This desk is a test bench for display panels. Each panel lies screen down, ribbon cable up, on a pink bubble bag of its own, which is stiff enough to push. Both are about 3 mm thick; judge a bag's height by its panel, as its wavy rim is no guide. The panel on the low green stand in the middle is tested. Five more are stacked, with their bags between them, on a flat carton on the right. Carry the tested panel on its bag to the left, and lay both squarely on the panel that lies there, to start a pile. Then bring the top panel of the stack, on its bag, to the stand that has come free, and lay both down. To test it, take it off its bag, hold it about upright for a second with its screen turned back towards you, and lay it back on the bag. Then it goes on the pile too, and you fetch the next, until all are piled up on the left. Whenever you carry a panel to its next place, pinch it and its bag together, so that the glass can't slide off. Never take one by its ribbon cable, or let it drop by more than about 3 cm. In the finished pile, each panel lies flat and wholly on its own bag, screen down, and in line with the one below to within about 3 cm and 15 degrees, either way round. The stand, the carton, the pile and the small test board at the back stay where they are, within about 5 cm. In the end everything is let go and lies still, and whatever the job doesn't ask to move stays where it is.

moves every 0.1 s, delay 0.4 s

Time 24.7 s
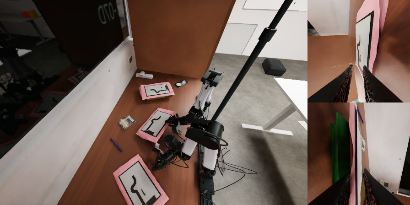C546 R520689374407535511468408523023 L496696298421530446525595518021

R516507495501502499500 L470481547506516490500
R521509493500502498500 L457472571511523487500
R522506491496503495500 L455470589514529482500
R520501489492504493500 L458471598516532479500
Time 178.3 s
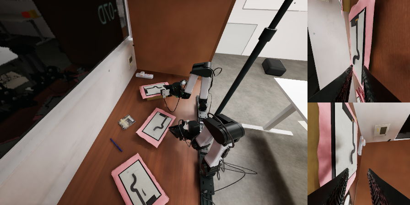C546 R522684470439526575492404527039 L526693365425537555531593479019

L501502500
hold
hold
hold
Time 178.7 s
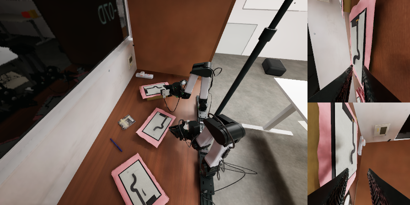C546 R522684470439526575492404527039 L527692365425537555531593479019

hold
L500504499500500500518
L500507499500500500518
L500518499499499500508
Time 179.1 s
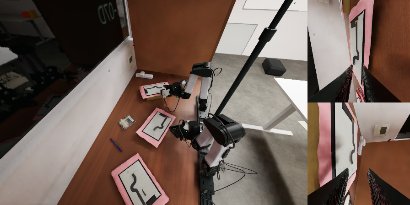C546 R522684470439526575492404527039 L527693365426538556531593479019

L501529499
L499528499497499499500
L497520499497500499500
L490509505
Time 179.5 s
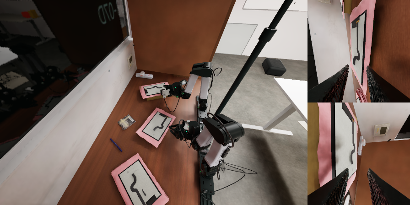C546 R522684470439526575492404527039 L527693366426536557531593481037

L484505511
L479503515
L479502517
L485504512
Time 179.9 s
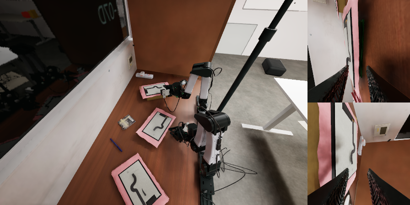C546 R522684470439526575492404527039 L527700365427538556531592478037

L490504510
L494504507
L495504505
L495503503
